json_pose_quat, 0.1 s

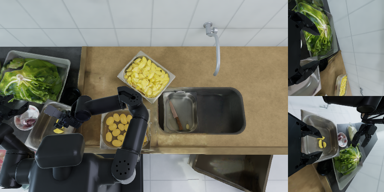R 261 212 391, 14 61 -78, 92 -37 -12, 59. L 385 435 419, 76 -32 -57, -41 -91 -4, 103. Camera 89 -307 1548, 26 0 -96, 0 -100 0
{"right": {"position": [0.261, 0.212, 0.391], "rotation": [0.230, -0.794, -0.510, -0.239], "gripper": 0.059}, "left": {"position": [0.385, 0.435, 0.419], "rotation": [0.081, 0.864, -0.194, 0.457], "gripper": 0.103}}

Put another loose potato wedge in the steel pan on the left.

{"right": {"position": [0.289, 0.199, 0.378], "rotation": [0.218, -0.832, -0.447, -0.245], "gripper": 0.058}}
